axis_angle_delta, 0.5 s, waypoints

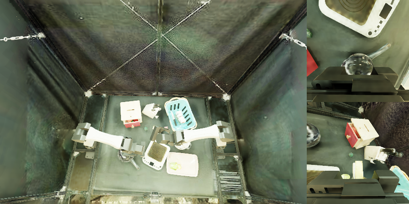R 73 -41 114, 55 51 -67, 84 -35 42, 30. L -60 210 83, 0 1 -100, -100 3 0, 21. Camera -238 15 1235, 43 0 -90, 0 -100 0

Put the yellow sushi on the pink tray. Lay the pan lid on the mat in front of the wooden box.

right position: -5.7 -5.4 4.9; rotation: 0.46 0.64 0.62 6.0; gripper: 0.0
left position: 1.9 0.8 -0.1; rotation: 0.74 -0.38 0.55 1.0; gripper: 0.0
